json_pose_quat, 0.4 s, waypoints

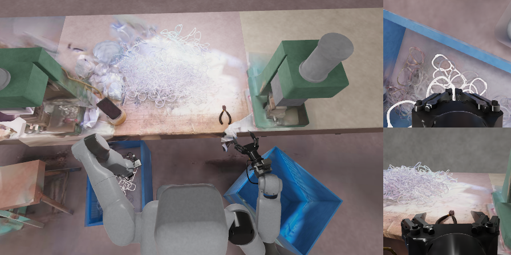R 415 -310 144, 92 29 -25, 29 -96 -2, 88. L 296 396 -294, 6 19 -98, -88 -46 -14, 4. Camera 79 -38 1154, 35 -1 -94, -3 -100 0
{"right": {"position": [0.415, -0.310, 0.144], "rotation": [0.096, -0.784, -0.112, -0.603], "gripper": 0.088}, "left": {"position": [0.296, 0.396, -0.294], "rotation": [0.099, -0.853, 0.511, 0.025], "gripper": 0.004}}

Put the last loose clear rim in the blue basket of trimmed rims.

{"left": {"position": [0.307, 0.436, -0.361], "gripper": 0.000}}
